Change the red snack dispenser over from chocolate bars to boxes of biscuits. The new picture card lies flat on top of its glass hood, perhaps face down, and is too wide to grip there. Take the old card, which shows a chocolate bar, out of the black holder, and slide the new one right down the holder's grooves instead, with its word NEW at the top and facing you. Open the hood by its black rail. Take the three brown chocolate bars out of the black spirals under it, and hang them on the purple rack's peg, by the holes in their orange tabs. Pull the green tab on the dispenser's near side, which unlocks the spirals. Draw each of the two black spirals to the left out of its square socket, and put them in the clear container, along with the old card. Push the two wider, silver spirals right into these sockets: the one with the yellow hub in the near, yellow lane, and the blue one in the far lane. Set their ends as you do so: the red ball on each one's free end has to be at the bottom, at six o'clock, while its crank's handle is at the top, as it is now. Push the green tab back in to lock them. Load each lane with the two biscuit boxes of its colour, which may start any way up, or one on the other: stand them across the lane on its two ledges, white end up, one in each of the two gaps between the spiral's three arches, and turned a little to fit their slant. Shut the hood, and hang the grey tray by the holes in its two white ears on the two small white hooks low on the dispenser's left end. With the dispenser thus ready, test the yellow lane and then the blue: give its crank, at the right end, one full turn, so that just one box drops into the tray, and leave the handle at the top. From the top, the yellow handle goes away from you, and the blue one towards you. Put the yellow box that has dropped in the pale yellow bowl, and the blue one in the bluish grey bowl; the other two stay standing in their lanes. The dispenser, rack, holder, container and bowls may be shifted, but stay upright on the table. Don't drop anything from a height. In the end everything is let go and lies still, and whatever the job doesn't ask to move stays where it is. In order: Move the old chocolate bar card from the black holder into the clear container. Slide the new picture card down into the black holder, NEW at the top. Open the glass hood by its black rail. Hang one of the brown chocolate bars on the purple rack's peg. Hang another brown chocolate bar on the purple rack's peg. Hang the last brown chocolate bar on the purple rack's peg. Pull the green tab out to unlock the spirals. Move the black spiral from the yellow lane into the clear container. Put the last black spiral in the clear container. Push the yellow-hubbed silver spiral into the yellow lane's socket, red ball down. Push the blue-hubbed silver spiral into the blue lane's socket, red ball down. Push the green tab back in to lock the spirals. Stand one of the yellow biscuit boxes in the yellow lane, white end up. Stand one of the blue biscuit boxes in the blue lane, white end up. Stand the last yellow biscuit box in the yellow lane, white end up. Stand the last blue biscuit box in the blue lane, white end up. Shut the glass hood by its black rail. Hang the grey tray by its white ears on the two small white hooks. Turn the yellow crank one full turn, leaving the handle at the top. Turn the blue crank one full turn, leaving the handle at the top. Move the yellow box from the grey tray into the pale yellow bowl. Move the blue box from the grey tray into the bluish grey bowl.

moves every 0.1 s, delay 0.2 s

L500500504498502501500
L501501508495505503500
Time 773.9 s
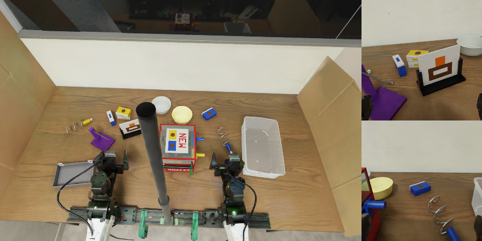C558 R556702344498506600600505502093 L429709345496514599599512502093

L503502512492508504493
L506497514492512505493
L508488516494514506493
L510484517495516507500
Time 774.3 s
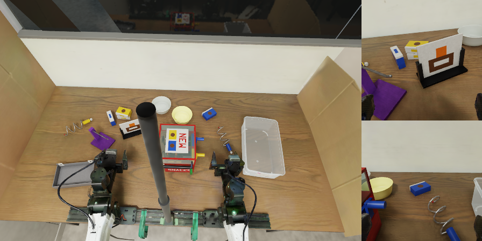C558 R556702344498506600600505502093 L427714348499525597599513498087

L511484519494517508493
L510484521494518509495
L509483524493519509492
L508484525493520510494
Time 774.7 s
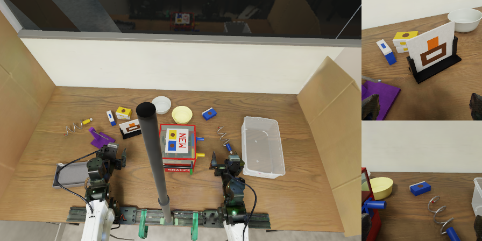C558 R556702344498506600600505502093 L429715353509538592597516484078

L508485527492521510491
L508486528492521511493
L507485529493521511491
L505484529493521511494
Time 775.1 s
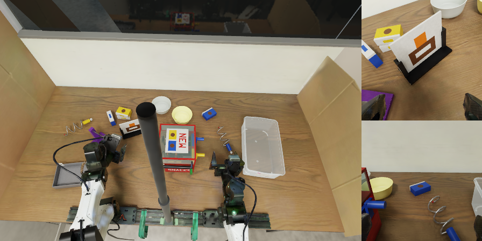C558 R556702344498506600600505502093 L430715360522554581592517464067

L505484529494521510492
L505483530495521510494
L505485529496520510492
L504487529496519509494
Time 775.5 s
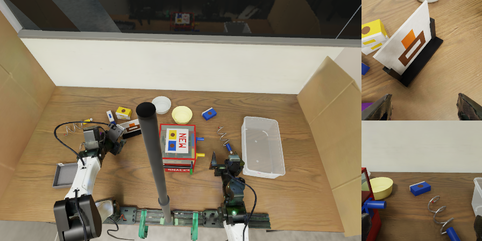C558 R556702344498506600600505502093 L431716366530569565582516445056

L505488528496519509493
L505489528495518508495
L504489528496518508494
L503490528496517508500
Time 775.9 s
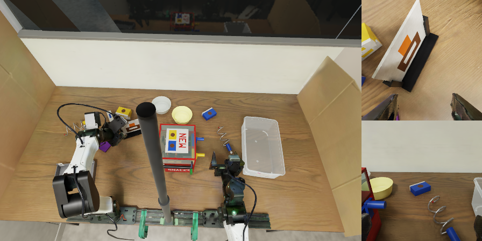C558 R556702344498506600600505502093 L432715373535579550571512430046

L502492527496516508500
L502493527496515508500
L501494526497515507500
L501495525497514507500
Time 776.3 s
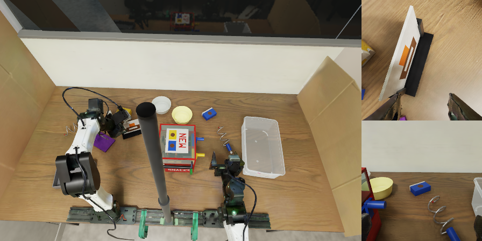C558 R556702344498506600600505502093 L433714379537586535559507419043

L501496523496514507500
L502496523496513506500
L501497523497513506500
L501498522497512505500
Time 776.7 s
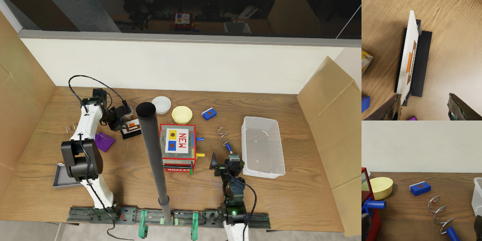C558 R556703344498506600600505502093 L433714384535591521548502412043

L502501520498511505500
L504505520498510504500
L506510515500508503500
L507515512501505502500
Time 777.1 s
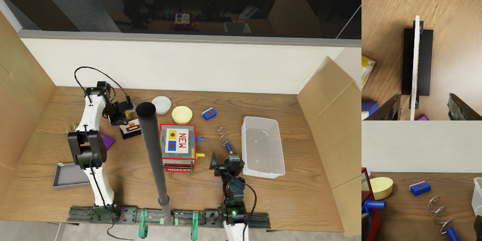C558 R556703344498506600600505502093 L433714389532594511539498408043

L505511509502504501500
L504509504
L503509501
L503509501
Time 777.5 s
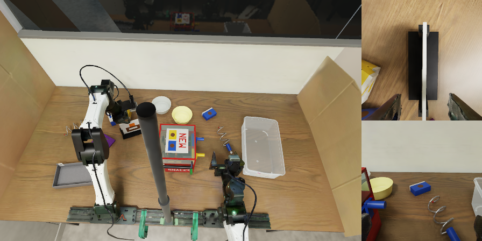C558 R556703344498506600600505502093 L434716392531594512536500407043

L503509501
L503507501
L503504500
L502501500
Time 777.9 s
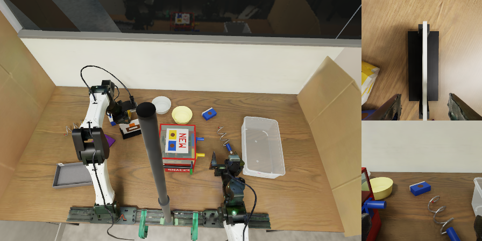C558 R556703344498506600600505502093 L434718392531595511535499406043

hold
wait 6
L502504501
L504510502
L505513501
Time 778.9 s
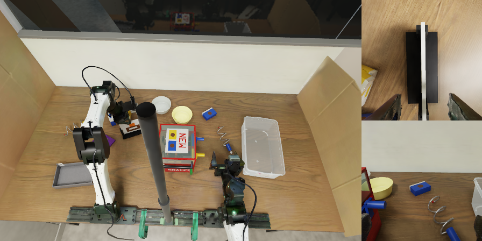C558 R556703344498506600600505502093 L435719392531594511534500406043

L505512500
L504510500
L502507500
L502507500
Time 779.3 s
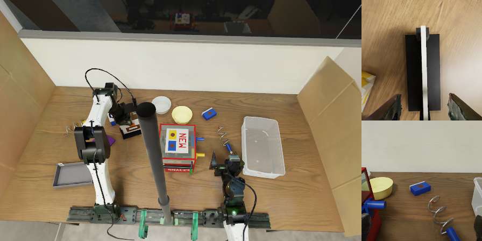C558 R556703344498506600600505502093 L436723393531594511533500406043

L502508501
L503509501499497500500
L503509500499497500500
L501507499498497500500
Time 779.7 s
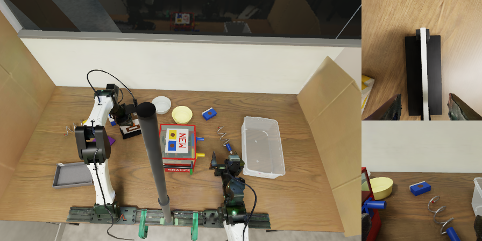C558 R556703344498506600600505502093 L437725393531594512532501405043

L500503499498497500500
L499501500499497500500
L499501500499497500500
R501498502497501504500 L499501500499497500460
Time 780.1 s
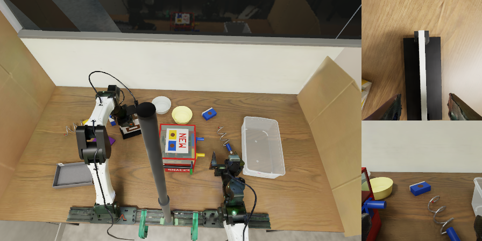C558 R556703344498506600600505502093 L438727393531594512533501406043

R502495505495501509500 L499500500499497500460
R504488509491502517491 L499496501499498500483
R505475512491504524491 L499491502
R504467515489504531489 L499484504
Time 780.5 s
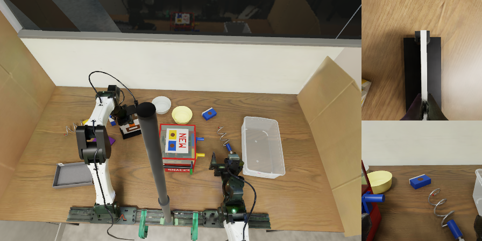C558 R557706345499516599599510499089 L438727393531594512534500406004

R503468516487504535493 L499477507
R502469517485504538490 L499472510503499501497
R500468518485504539493 L499470511504499501497
R499467519486504539490 L499469510503499501497
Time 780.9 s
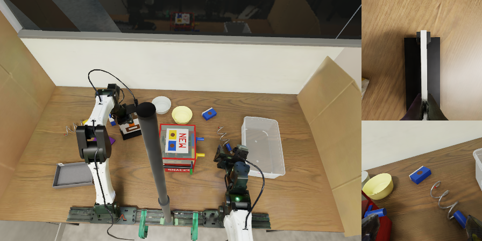C558 R560701349500533594591539487075 L438723392531595508535497406004

R498467519487504539492 L499469510503500501497
R498467519487504539489 L499468510506500501497
R498467519487504539493 L499466509509500501497
R497466519487504538490 L500464507512500500497
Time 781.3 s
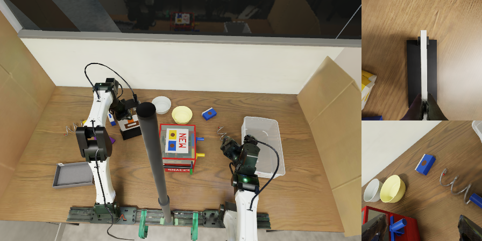C558 R562696354491550586569565469061 L438715393531595509535497407004

R497467519487503537493 L501459505514500500497
R497466519487504537491 L510457504515503498497
R498465519487504536493 L520457500514505496497
R498466519487504536500 L538461496514509493497
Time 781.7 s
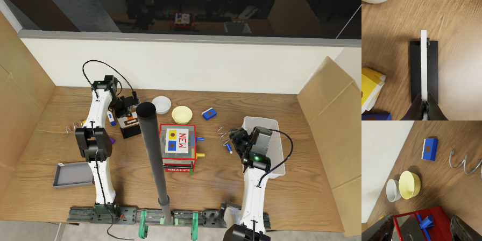C558 R563691360476561576538578450049 L438710396531594516535504407004

R499466519487504535500 L551465495514512491497
R499467518488504534500 L566465492516515488497
R500468518489504532500 L574462491518517485497
R497474516492503526500 L580463488518518483497
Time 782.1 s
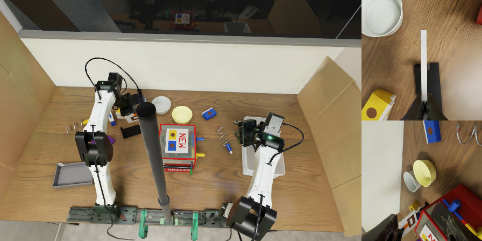C558 R564685364458563566505574433045 L453704396540588524525514404004

R495479515495502521500 L581465487517519482497
R491488514498501514500 L581470485516519482497
R488494515499501509500 L580473485515519482497
R491495511500500506500 L579475483515519483497
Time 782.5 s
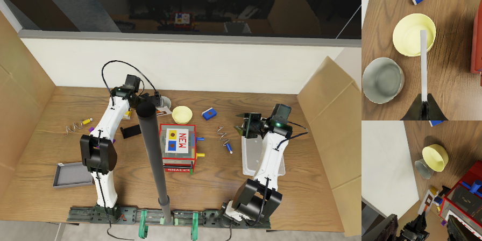C558 R563681369447558562487567427045 L481698395560574529508531405004

R491497506499499505500 L578475483515519483497
R495497503500499503500 L577476483515520483497
R496496503 L577479485514520483497
R496496503 L576488487512520485497
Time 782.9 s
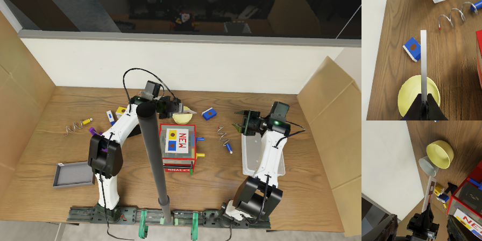C558 R562681371446557563484566427045 L509694392578556527495549413004

R496496503 L575499488510519487497
R496496503 L566497492509517488497
R498496502 L558485495511515488497
R499496501 L543475498510511489497
